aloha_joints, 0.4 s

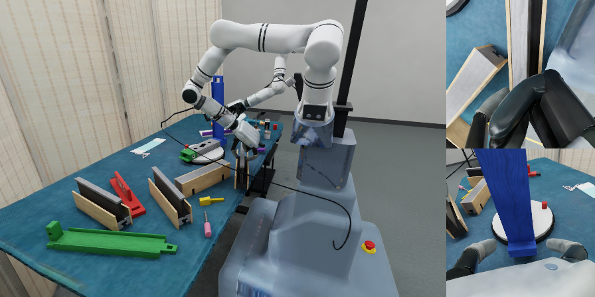R joints 55 -71 -9 -107 -32 65 27, 425 -202 138, 23 87 -44, 94 -32 -14, 67, tips -4 83 135, -13 139 153, -15 87 76, -34 79 72, -51 80 66. L joints -93 -86 31 -57 158 85 15, 231 140 97, 18 6 -98, -94 -28 -19, 29, tips 2 91 124, 21 120 149, 21 87 84, 37 78 73, 54 80 67. Camera 1 906 486, 34 -85 -40, -93 -37 -1
[-1.615, -1.494, 0.543, -0.993, 2.760, 1.484, 0.255, 0.28, 0.002, 0.091, 0.124, 0.021, 0.120, 0.149, 0.021, 0.087, 0.084, 0.037, 0.078, 0.073, 0.054, 0.080, 0.067, 0.967, -1.244, -0.157, -1.865, -0.556, 1.132, 0.464, 0.64, -0.004, 0.083, 0.135, -0.013, 0.139, 0.153, -0.015, 0.087, 0.076, -0.034, 0.079, 0.072, -0.051, 0.080, 0.066]

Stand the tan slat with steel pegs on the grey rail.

[-1.606, -1.505, 0.544, -0.982, 2.761, 1.484, 0.258, 0.00, 0.000, 0.096, 0.115, 0.021, 0.111, 0.146, 0.021, 0.087, 0.084, 0.037, 0.078, 0.072, 0.054, 0.080, 0.067, 0.967, -1.244, -0.157, -1.865, -0.556, 1.132, 0.464, 0.67, -0.004, 0.084, 0.135, -0.014, 0.138, 0.153, -0.015, 0.087, 0.076, -0.034, 0.079, 0.072, -0.051, 0.080, 0.066]
